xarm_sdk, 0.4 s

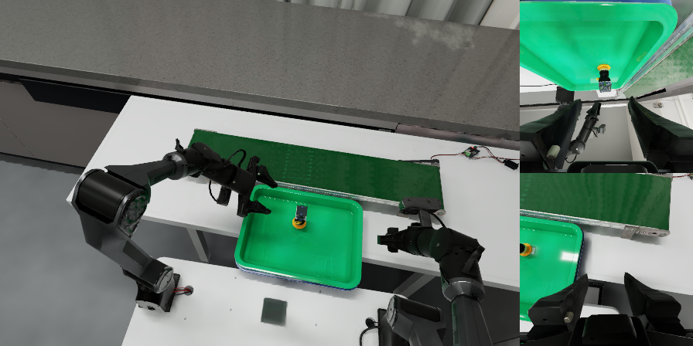R 181 -282 116, 46 6 -88, 13 -99 0, 59. L 230 48 140, 3 -77 -63, 100 -2 7, 69. Camera -197 -5 866, 56 10 -82, 17 -99 -1
right.set_servo_cartesian([181.4, -282.0, 115.7, -179.9, -27.8, 7.6])
right.set_gripper_position(502)
left.set_servo_cartesian([229.8, 48.0, 140.1, 173.3, 50.4, 83.8])
left.set_gripper_position(590)

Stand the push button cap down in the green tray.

finish()
